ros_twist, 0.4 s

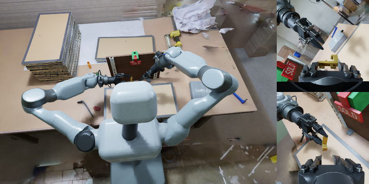R 416 -96 265, -2 66 -76, 70 -53 -47, 32. L 439 -28 237, 9 -96 -25, -57 16 -81, 54. Camera -193 -37 1215, 47 -3 -88, -9 -100 -1

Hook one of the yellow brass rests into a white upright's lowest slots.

right_twist: {linear: {x: 0.000, y: 0.000, z: 0.000}, angular: {x: 0.00, y: 0.00, z: 0.00}}
right_gripper: {position: 0.032}
left_twist: {linear: {x: -0.011, y: -0.042, z: 0.021}, angular: {x: -0.06, y: -0.14, z: -0.08}}
left_gripper: {position: 0.013}
